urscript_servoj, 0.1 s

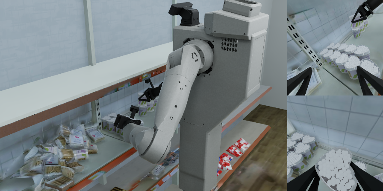R joints -3 -57 40 123 -55 -16 -30, 509 -170 159, 85 31 -43, 34 -94 0, 50. L joints -29 57 -20 -124 11 -12 -2, 380 151 152, 72 -69 -12, -67 -64 -38, 88. Camera -678 1473 913, 54 -77 -34, -81 -58 0
servoj([-0.0599, -0.9870, 0.6909, 2.1444, -0.9683, -0.2768, -0.5165]) # right
rq_move(115) # right
servoj([-0.5106, 1.0016, -0.3410, -2.1599, 0.1883, -0.2020, -0.0423]) # left
rq_move(5) # left

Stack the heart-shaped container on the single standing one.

servoj([-0.0635, -0.9750, 0.6461, 2.0795, -1.0086, -0.2572, -0.5644]) # right
rq_move(131) # right
rq_move(0) # left
